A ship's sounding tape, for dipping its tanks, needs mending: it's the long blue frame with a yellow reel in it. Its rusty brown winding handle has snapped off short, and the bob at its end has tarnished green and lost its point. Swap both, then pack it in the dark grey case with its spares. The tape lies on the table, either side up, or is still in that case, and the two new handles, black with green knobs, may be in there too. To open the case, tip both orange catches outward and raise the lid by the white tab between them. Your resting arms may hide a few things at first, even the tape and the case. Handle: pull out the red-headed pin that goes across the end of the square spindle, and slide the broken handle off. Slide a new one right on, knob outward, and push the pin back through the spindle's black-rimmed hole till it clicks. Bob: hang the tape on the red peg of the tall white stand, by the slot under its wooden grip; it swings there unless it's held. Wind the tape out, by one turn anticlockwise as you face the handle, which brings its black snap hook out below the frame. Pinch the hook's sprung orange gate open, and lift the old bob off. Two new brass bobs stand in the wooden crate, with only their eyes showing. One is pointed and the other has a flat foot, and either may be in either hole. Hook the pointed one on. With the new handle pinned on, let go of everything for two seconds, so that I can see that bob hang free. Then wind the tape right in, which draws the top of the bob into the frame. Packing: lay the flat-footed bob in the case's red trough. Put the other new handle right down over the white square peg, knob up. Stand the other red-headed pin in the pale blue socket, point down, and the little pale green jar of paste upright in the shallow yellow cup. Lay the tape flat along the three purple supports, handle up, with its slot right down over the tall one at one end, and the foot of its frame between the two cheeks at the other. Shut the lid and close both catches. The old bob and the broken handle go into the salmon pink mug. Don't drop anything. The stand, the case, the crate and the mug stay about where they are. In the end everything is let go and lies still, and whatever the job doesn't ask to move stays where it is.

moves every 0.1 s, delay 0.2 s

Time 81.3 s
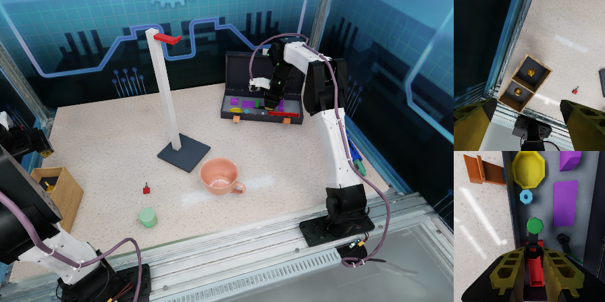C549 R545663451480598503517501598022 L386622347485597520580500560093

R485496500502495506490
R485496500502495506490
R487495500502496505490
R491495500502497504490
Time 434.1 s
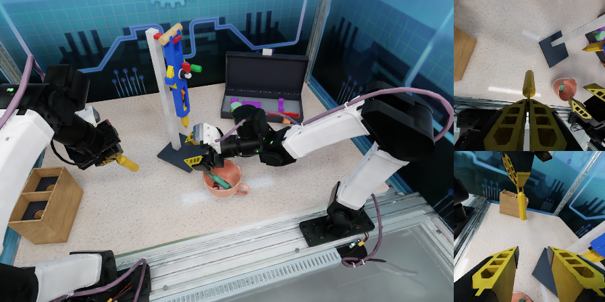C549 R477630363403524506497465594046 L441619352512592538585470544004

L527507514505521497497
L526506513505519497497
L525506511505518497497
L527506512505519497497
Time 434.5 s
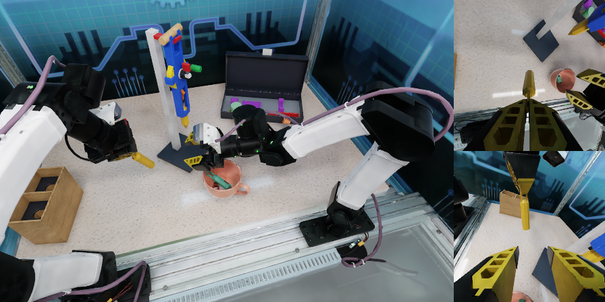C549 R477630363403524506497465594046 L448621355521590537592469523004

L522506510504514496497
L520505509503513496497
L519505507503512496497
L521505507503512496497
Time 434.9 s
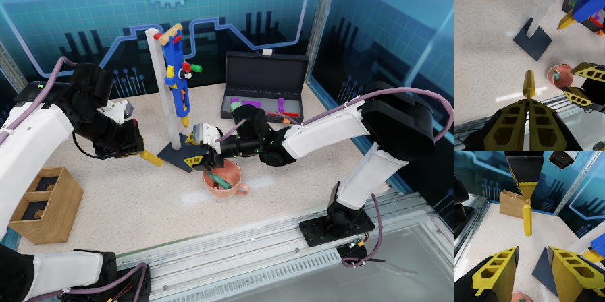C549 R477630363403524506497465594046 L452621358525589537595469510004

L521504507503512496497
L521504507503512496497
L520505507502512496497
L518504506502510496497
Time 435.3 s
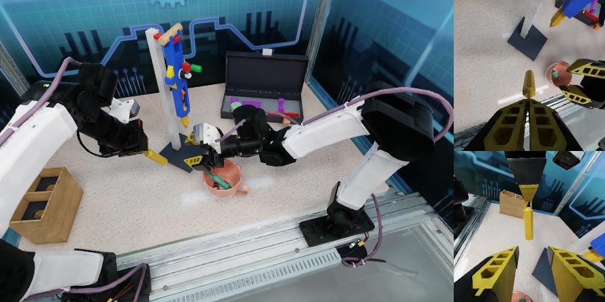C549 R477630363403524506497465594046 L454622359528589536595469501004

L515502505502507496497
L514501504502506496497
L513500504502505496497
L513500504502504496497
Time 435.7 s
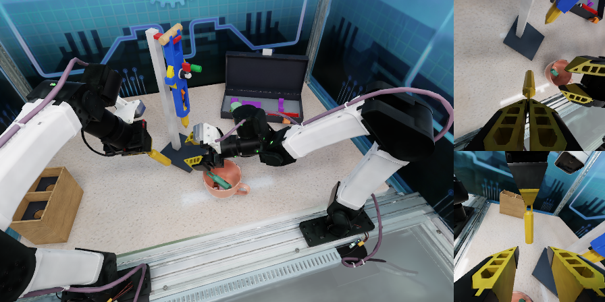C549 R477630363403524506497465594046 L456623360530589535595470496004

L512501504501504495497
L510501503501503496497
L506502502500502497497
L504502500
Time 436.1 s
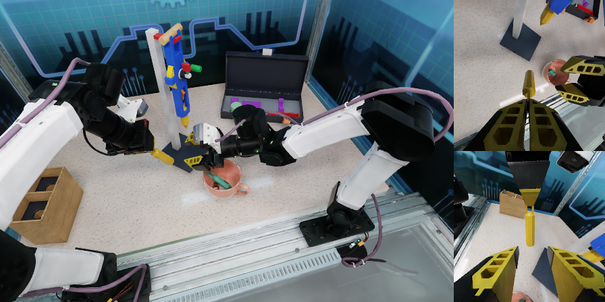C549 R477630363403524506497465594046 L458622361533588535594467493004

L502502499
hold
hold
hold
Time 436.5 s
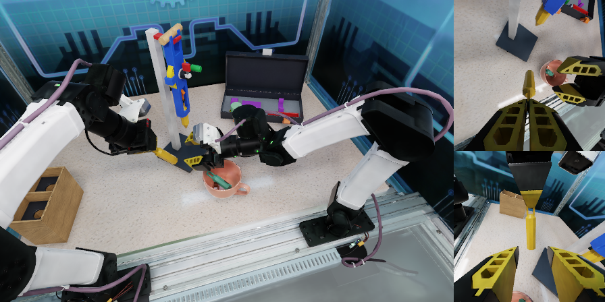C549 R477630363403524506497465594046 L459623361535587535594466491004

hold
R494502500
R488503500499499501500
R482503500
R478497500500499504500
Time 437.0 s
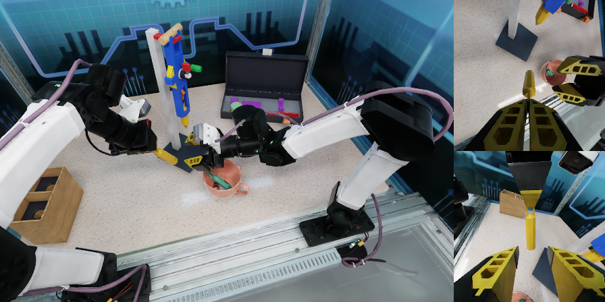C549 R477631363404526506497466594046 L459623361535587535594466492004

R475487501501500507500
R474483503501500508500
R480482505502501508500
R482483505502502507500
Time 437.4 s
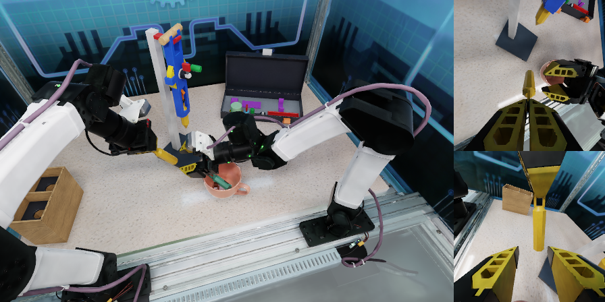C549 R472637362404529503493469595046 L459623361535587535594466492004

R483484505502502506500
R484485504502502506500
R485485505501502505500
R486486505501502505500
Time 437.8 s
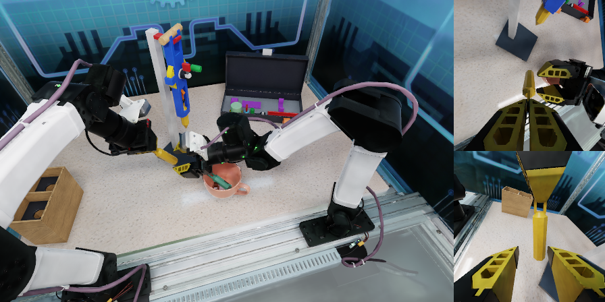C549 R469636362404527502493468595046 L459623361535587535594466492004

R486486505501502505500
R485488505502502505500
R485489505502502505500
R485488505502502505500
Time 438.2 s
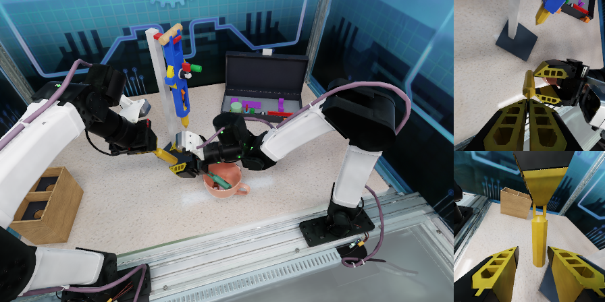C549 R466636362404526502494469595046 L459623361535587535594466492004

R488486505502502505500
R491484505502502505500
R492484505502502505500
R492485505501502505500
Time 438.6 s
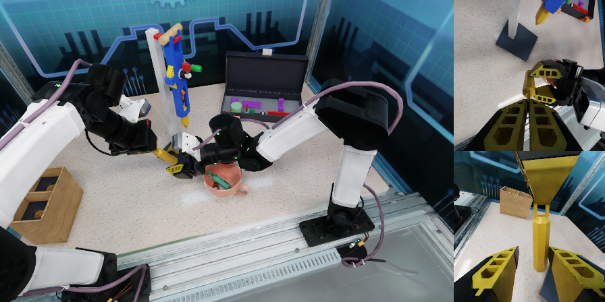C549 R464637362404526503494468595046 L459623361535587535594466492004

R492485505501501505500
R494487504501501504500
R497493502
R499498501
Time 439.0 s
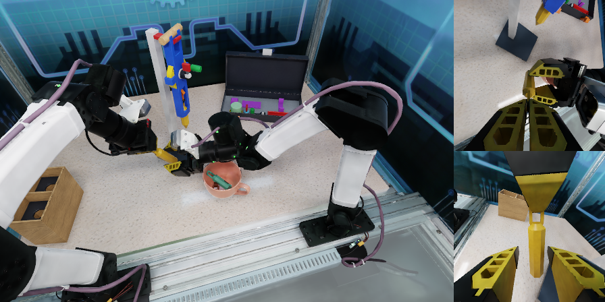C549 R463635363403523503495467594046 L459623361535587535594466492004

hold
hold
R500500500500500500460
R500500499500500500460
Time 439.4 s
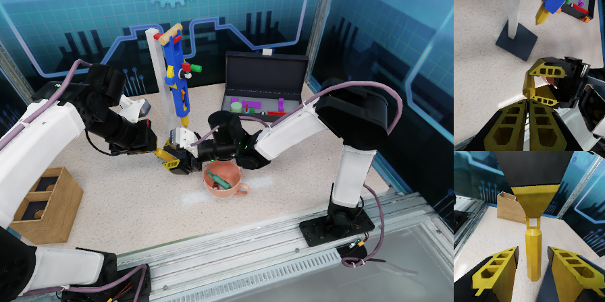C549 R462633363403522504496467594046 L459623361535587535594466492004

R500501499500500500476
R500501499500500500479
R500501499500500500479
R500501499500500500479
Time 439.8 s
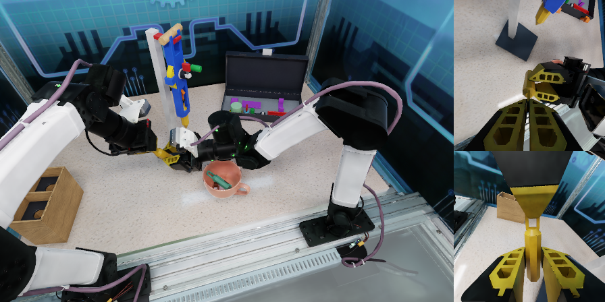C549 R462633363403522504496467594022 L459623361535587535594466492004

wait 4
L500500500500500500514
L500500500500500500511
L500500501500500500508
R501495501
R501492502
R501492502
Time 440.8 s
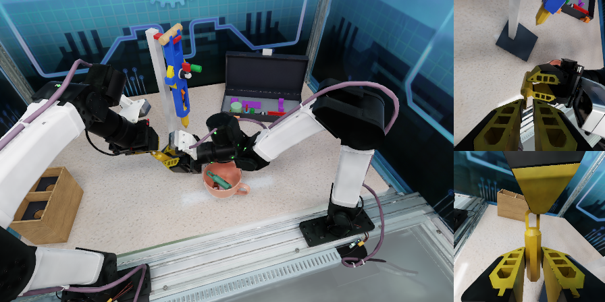C549 R462636363403524504496468595022 L459623361535587535594466492015

R501492502
R501492502
R501492501
R501493500
R501493500
R501493499
R500493499
R500493499
R500494499
R500495499
R500497499
hold
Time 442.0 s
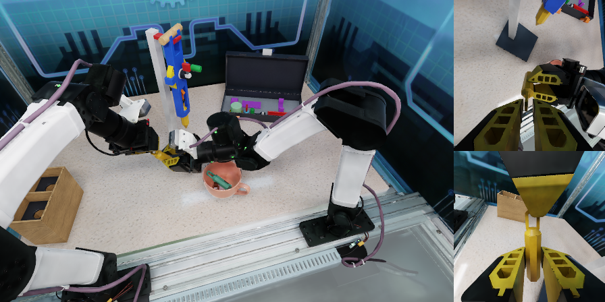C549 R462635363403523504496467594022 L459623361535587535594466492015

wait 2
L497494498
L495490496
L494485494
L492484492
R507499501 L491483489
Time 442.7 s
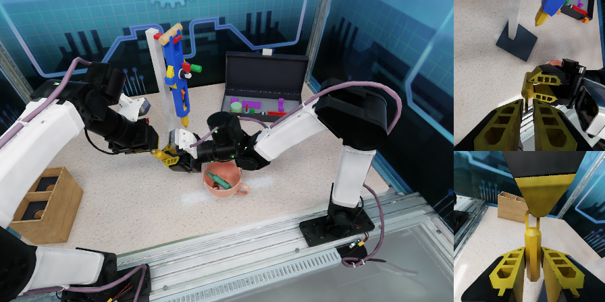C549 R462634362403523504496467594022 L459621361535587535594466491015

R514497502500500498490 L490481486
R526492504500502494490 L486477484500500501500
R534487508500505490490 L481474482501499502500
R541490510499506484490 L475480484506495506500
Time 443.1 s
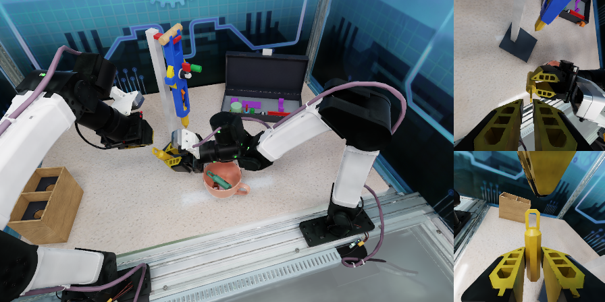C549 R464632362403522503496467594022 L457616360534587536594466492015

R544499510497507479490 L470487485509492509500
R535516509496506478490 L474493487509492509500
R536525512495506476490 L470500491509490511500
R538526515495507475490 L467504497509489513500
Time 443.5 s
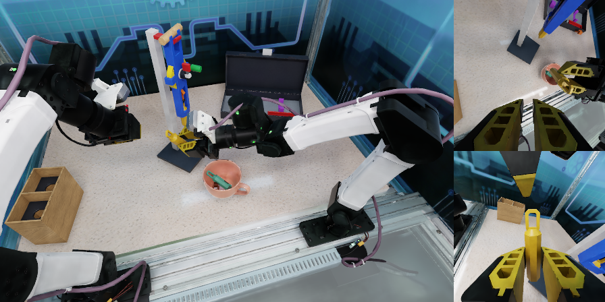C549 R476620364403524508500466594022 L451609357530585543595469495015

R538519517496507478490 L466504500510488513500
R540510517497506480490 L465500502513488514500
R540507517498506481490 L465498503514487514500
R542508517497505481490 L465497504514487514500
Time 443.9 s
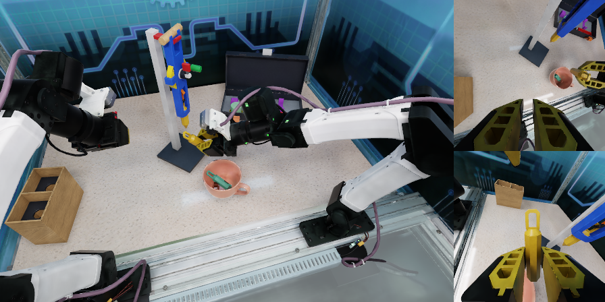C549 R487625368410541513500469595022 L444610355520584551597476501015

R544510515496505480490 L463496505515487514500
R546512513495504479490 L462496505515486514500
R545512511495503480490 L463496504515487514500
R546511510494502480490 L463494504515487515500
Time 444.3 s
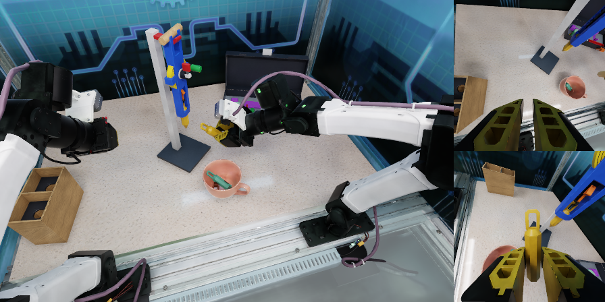C549 R499624375417552521505469595022 L437610354506579561598485510015

R547511509494502480490 L462493504516486515500
R545511507493501480490 L463492504515486515500
R541514511493501481490 L472492504512490512500
R538518515492500482490 L480491505509493510500
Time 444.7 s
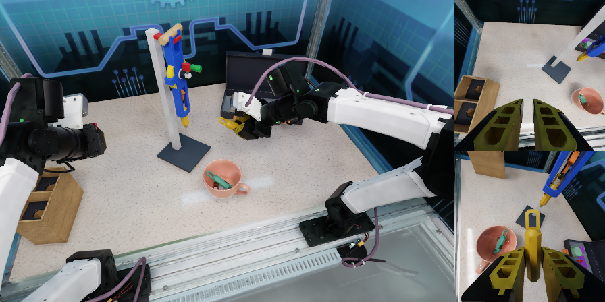C549 R512625383427563527508469595022 L429610354492572569598492519015

R533521517492500483490 L485493504506495507500
R530527520490500482490 L487495502505496506500
R528528520489500482490 L489496501504496506500
R528526521490501483490 L489497501504496505500
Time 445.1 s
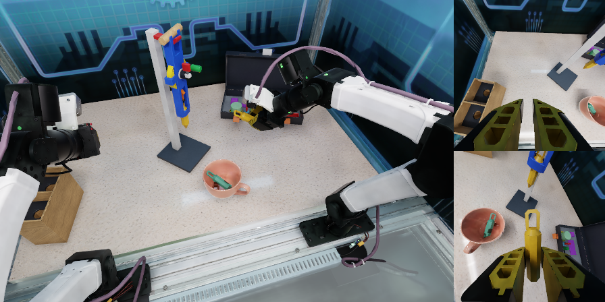C549 R523626391437571531510467594022 L425609355486567573597496523015

R530526523491501484490 L492497501503497504500
R531526524491502483490 L494497500502498503500
R531527524490502483490 L497498500
R531527524489503483490
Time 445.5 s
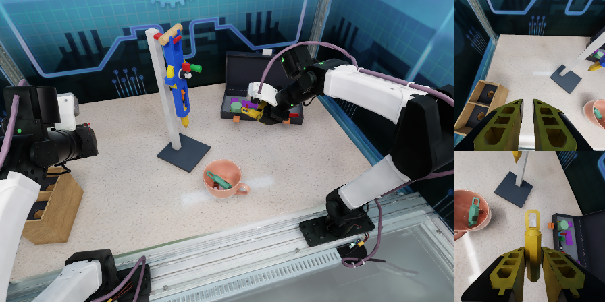C549 R530631402445577532510468594022 L423609355481564574597499525015

R533528523489503483490
R533528521489503483490
R534529520488503482490
R534530520488503482490
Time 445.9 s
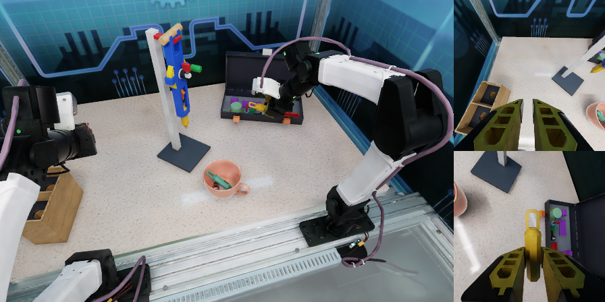C549 R537635414455583534511467594022 L422608355479563575596500526015

R533529519487503483490
R535530519487504483490
R536531518486504483490
R535531516486504483490
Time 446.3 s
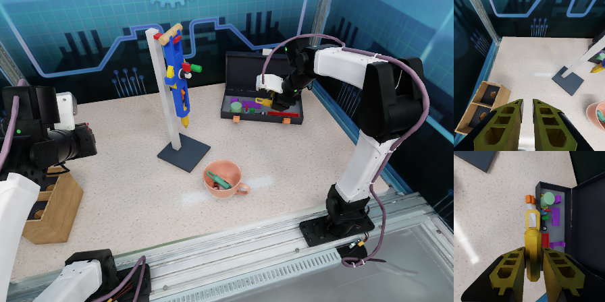C549 R544639426466587536512466593022 L422608355479563575596500526015

R535532516486504483490
R536532515485504482490
R529529505485503485490
R529530503484503486490
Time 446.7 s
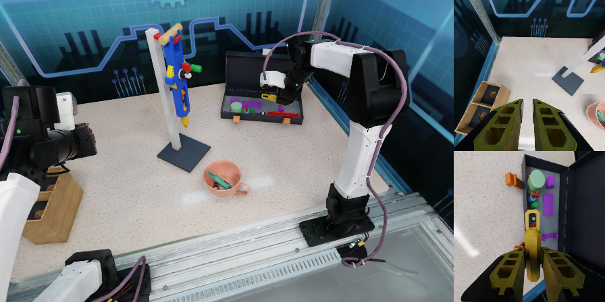C549 R551643438477590538514465593022 L422608355479563575596500526015

R528531501482503487490
R524529497483502489490
R522533493480501491490
R519536487476500493490
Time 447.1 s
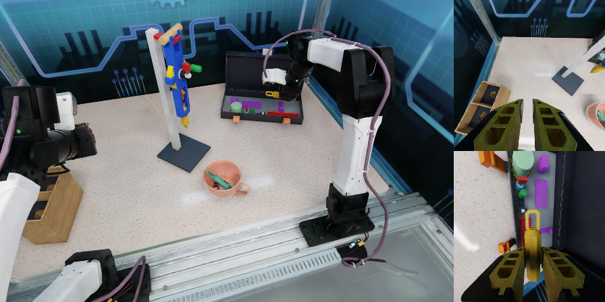C549 R556646447485592537514464592022 L422608355479563575596500526015

R515532486478500494490
R514534484477500494490
R513534479475499495490
R513533481475499496490
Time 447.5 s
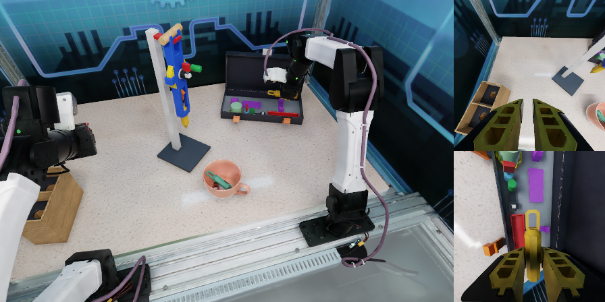C549 R559649452488594533515468594022 L422608355479563575596500526015

R513531477477499496490
R512530472477499497490
R510528471477499497490
R508528474477499498490
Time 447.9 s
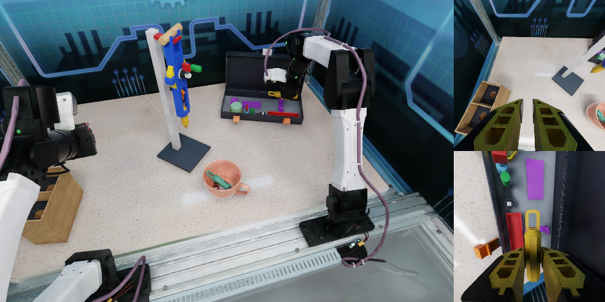C549 R560653455489596527515474596022 L422608355479563575596500526015

R509530475477499498490
R509531473476499498490
R509529470476499498490
R508526468478498498490
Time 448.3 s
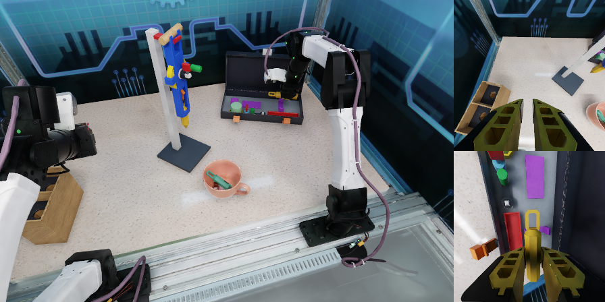C549 R560654458489596525515477596022 L422608355479563575596500526015

R508524466479498498490
R508522466480499498490
R508522467480499497490
R508522468481499497490
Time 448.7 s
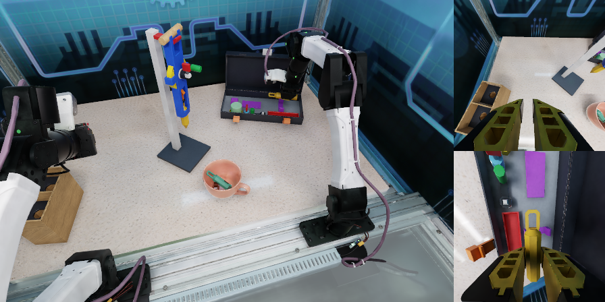C549 R561656458489597522514479597022 L422608355479563575596500526015

R507521468481499497490
R506516469483499498490
R504508472486500498490
R503502477490500499490
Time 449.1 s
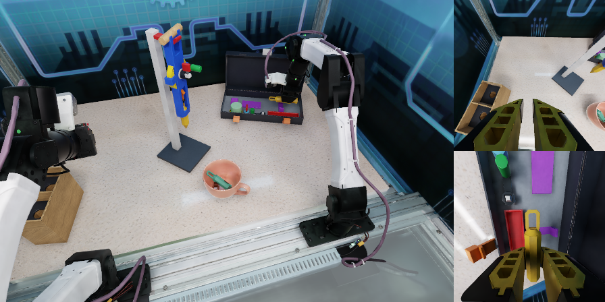C549 R562660456489598516514485598022 L422608355479564574596500526015

R502499481492500499490
R501499485494500499490
R501499488495500499490
R501498492497500500490
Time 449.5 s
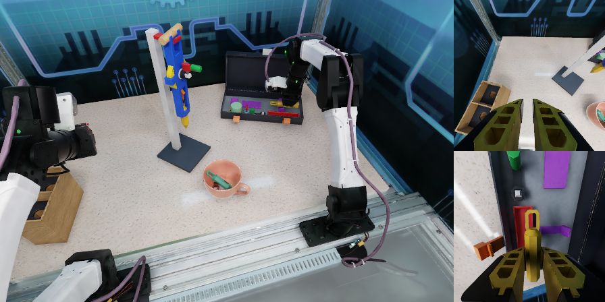C549 R563662453490599509513492599022 L422608355479564574596500526015

R500498496
R500498498
R500497500
R500498500
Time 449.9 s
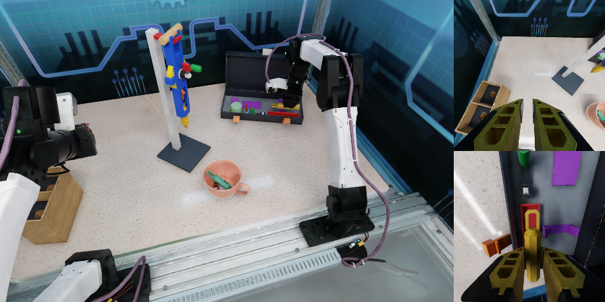C549 R563662450491599505513496599022 L422608355479564574596500526015

R499497500
R500498500
R500498500
R500498500
R500498500
R500498500
hold
R500501501498500500490
R501504501496500500490
R501507501495500501490
R501515501492500501490
R502526497489500501490
R502531494488499500490
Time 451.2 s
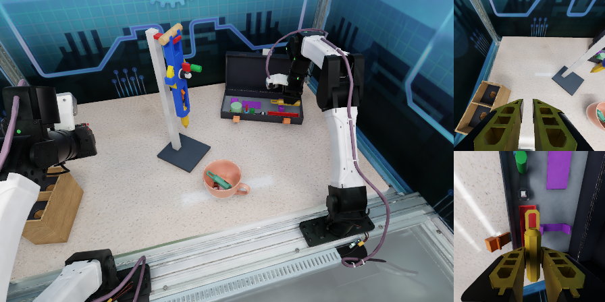C549 R563658451490599507513494599022 L422608355479564574596500526015

R501530492490499500490
R500525494492499500490
R499523496494500500490
R500525496494500500490
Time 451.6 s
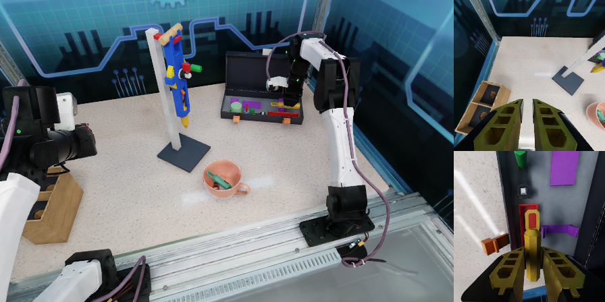C549 R563662451489599501513500599022 L422608355479564574596500526015

R500524496494500500490
R500524496494500500490
R500524496494500499490
R500524496494500499490
R500524496494500499490
R500521497495500499490
R500512498497500500490
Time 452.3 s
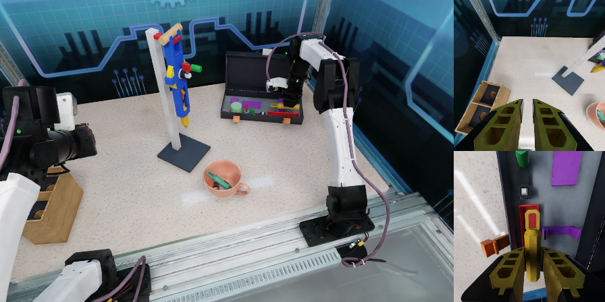C549 R563664451489599500513502599022 L422608355479564574596500526015

hold
R500497501
R500496501
R500496501
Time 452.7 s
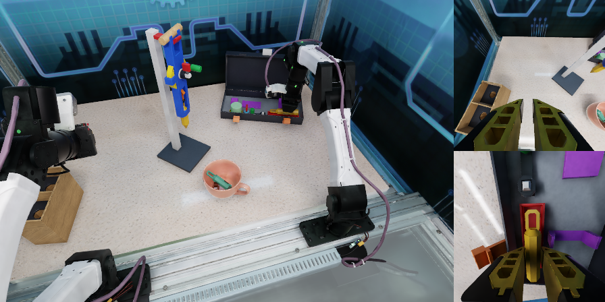C549 R563669450489599495513506599022 L422608355479564574596500526015

R500496501
R500496501
R500497501
R500496501
R500497501
R500497501
R500498500
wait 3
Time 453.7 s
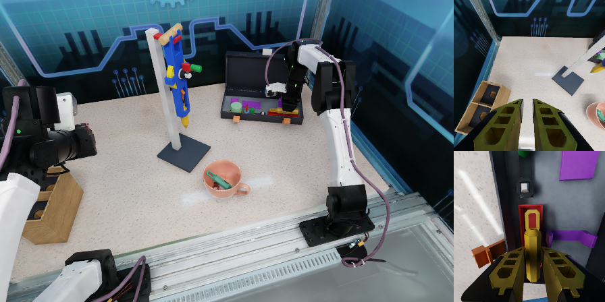C549 R563668451489599496513505599022 L422608355479564574596500526015

hold
R501501498
R501503497
R501505497
R500506497
R500506499
R500505501
R499504502
R499503503
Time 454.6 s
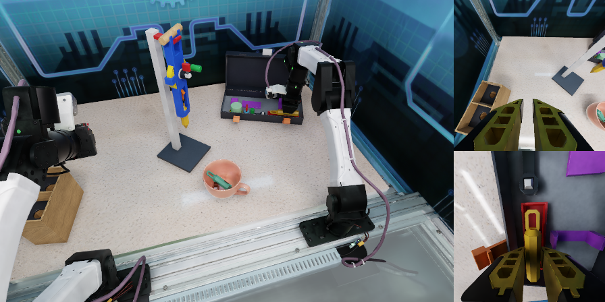C549 R563670449489599494513508599022 L422608355479564574596500526015

R499501504
R499501504
R499501503
R499499503
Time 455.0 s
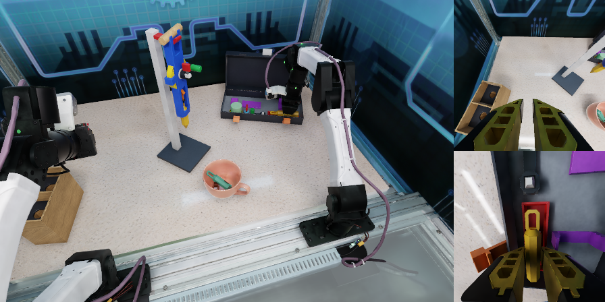C549 R563670449489599493513508599022 L422608355479564574596500526015

R499497501
R500497500
R500496500
R500496500
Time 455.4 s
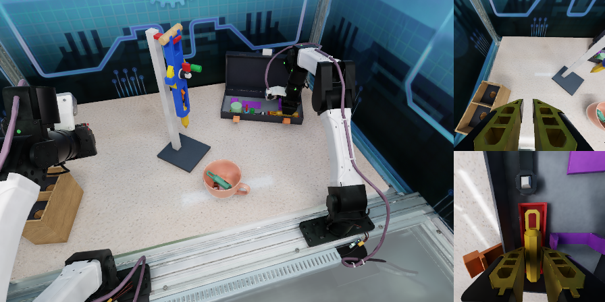C549 R563671450489599495513506599022 L422608355479564574596500526015

R500496500
R500497500
R500497500
R500497500500500500514
R500498499500500500506
hold
R500504498
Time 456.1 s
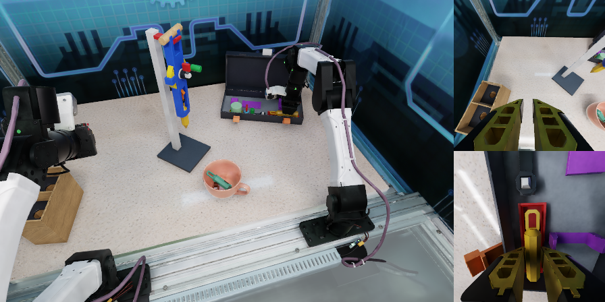C549 R563670450489599496513505599027 L422608355479564574596500526015

R500511497497500499500
R500512497496500499500
R500511497496500499500
R500511497497500499500
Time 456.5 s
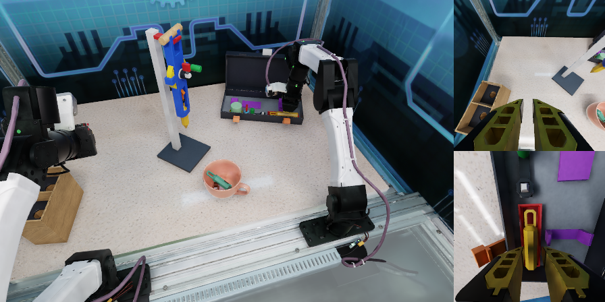C549 R563667451488599499513503599028 L422608355479564574596500526015

R500512497497500499500
R500512498497500499500
R500510498
R500506499
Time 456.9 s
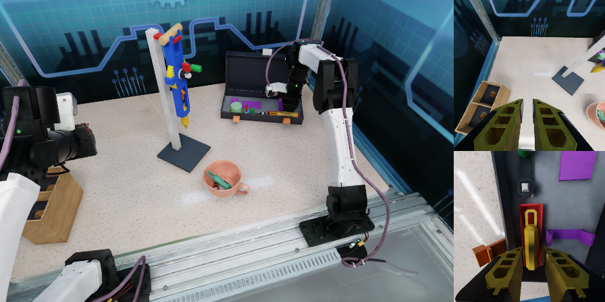C549 R563668450488599498513504599028 L422608355479564574596500526015

hold
R501498500
R501498500
R501498500
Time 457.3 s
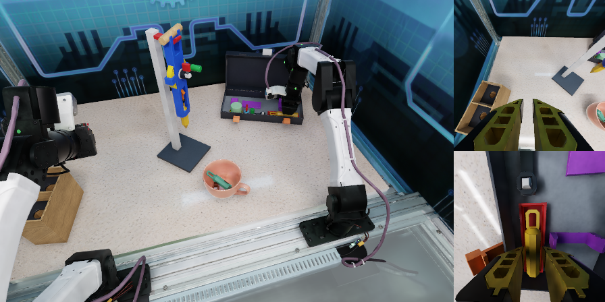C549 R563671450489599495513506599028 L422608355479564574596500526015

R501498500
R501498500
R501498500
R501498500
R501498500
R500498500
R501494500
R501489500
R500484500502500500500
R498480502503500500500
R498474499509500499500
R498466498514500499500
R496455492521501498500
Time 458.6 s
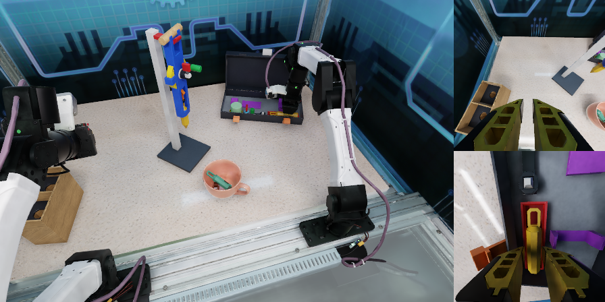C549 R564669449489599495513507599028 L422608355479564574596500526015

R491448491527501498500
R483450491529501502500
R477453494529502507500
R473461495524503514500
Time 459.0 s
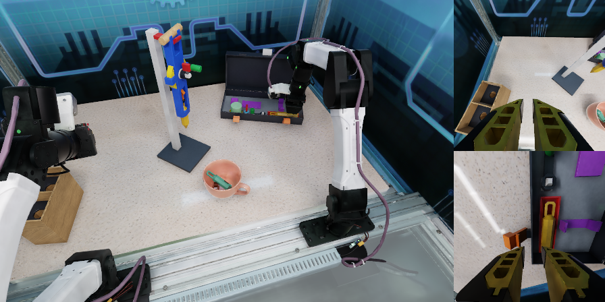C549 R564659440493600505513496599028 L422608355479564574596500526015

R469468493519504520500
R470477498515503520500
R466477494513502523500
R462474490512501526500
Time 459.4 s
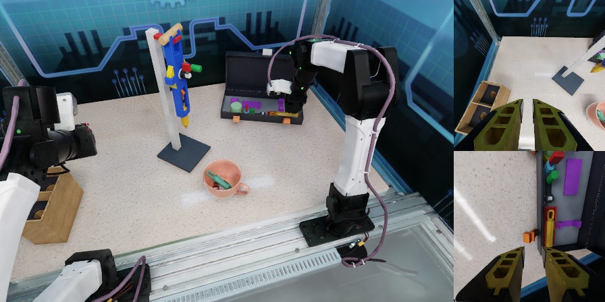C549 R559650432485597520516482597028 L422608355479564574596500526015

R465474492511501523500
R463470490512500525500
R460468488513500527500
R465474489511500524500
